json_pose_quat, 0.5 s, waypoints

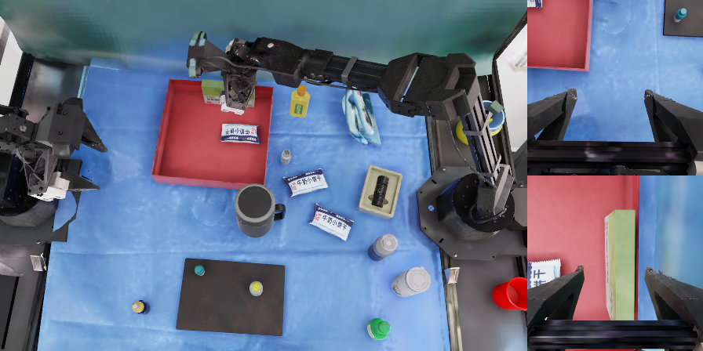R 262 61 79, 19 37 -91, 98 -7 18, 57. L 1 261 236, 1 -52 -85, -100 1 -2, 64. Camera -272 -29 942, 35 0 -94, 3 -100 1
{"right": {"position": [0.262, 0.061, 0.079], "rotation": [0.069, -0.702, -0.680, -0.200], "gripper": 0.057}, "left": {"position": [0.001, 0.261, 0.236], "rotation": [0.189, 0.674, -0.687, 0.197], "gripper": 0.064}}

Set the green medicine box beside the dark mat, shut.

{"right": {"position": [0.262, 0.061, 0.078], "rotation": [0.068, -0.702, -0.679, -0.202], "gripper": 0.027}, "left": {"gripper": 0.065}}
